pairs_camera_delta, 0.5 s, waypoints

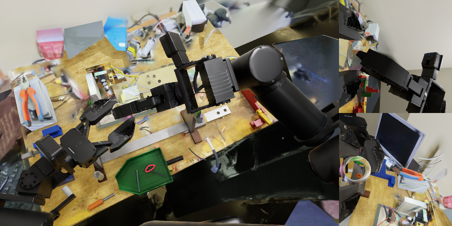R -115 -3 615, -84 24 48, 45 -17 88, 50. L -117 -4 618, 66 -63 41, 74 65 -17, 50. Camera 823, 0 -41 -91

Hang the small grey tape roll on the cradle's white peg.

R: position x=+0 y=+0 z=-1 rotation rx=+0.0 ry=-0.1 rz=-0.3 grip=+16 | L: position x=-1 y=+2 z=+4 rotation rx=-0.5 ry=+0.0 rz=-0.1 grip=-41
